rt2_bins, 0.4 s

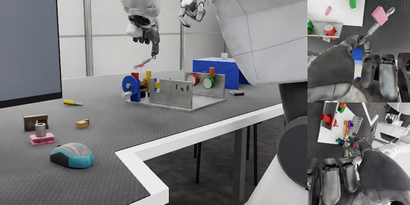R 460 -213 266, -51 42 -75, -86 -15 49, 30, tips -52 -77 196, -49 -115 196, -28 -79 94, -8 -80 88, 11 -86 81. L 533 -76 148, 6 -16 -99, 82 -56 14, 0, tips -42 94 183, -43 103 185, -26 85 90, -5 87 85, 13 92 75. Camera -397 926 251, 67 -72 -20, -73 -68 0

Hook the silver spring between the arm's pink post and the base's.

0 128 128 128 128 128 128 173 128 128 128 128 128 128 128 128 128 128 128 128 128 128 128 100 106 137 67 192 157 255 128 128 128 128 128 128 128 128 128 128 128 128 128 128 128
